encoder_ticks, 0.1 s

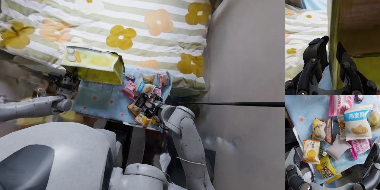R joints -118 -32 112 -136 -27 -38 61, 264 -216 226, 23 57 -79, 92 -38 0, 121. L joints 65 -33 -7 -92 6 30 64, 402 305 135, 100 -5 -2, -5 -100 6, 13. Camera 215 -202 868, 14 3 -99, 19 -98 0
703,1682,3324,502,1741,1611,2739,121,2785,1670,1967,999,2113,2390,2772,13

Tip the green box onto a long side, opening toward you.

702,1684,3324,502,1740,1612,2736,121,2804,1640,1950,1040,2120,2379,2790,0
